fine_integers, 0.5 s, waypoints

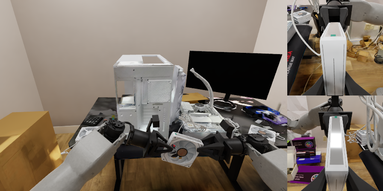R 563 -148 194, 1 100 -3, 100 -1 -1, 25. L 564 -35 194, -1 -94 -34, -100 1 1, 25. Base. Camera 146 59 572, 93 0 -38, -1 -100 0
56332,-14788,19396,-12434,-12198,-11880,2540,56408,-3467,19436,14538,-14623,10141,2527,0,0,0

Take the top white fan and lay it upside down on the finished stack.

55738,-14693,19776,-12236,-12297,-11779,6052,56468,-3623,18937,14633,-14642,10061,0,-1,0,4
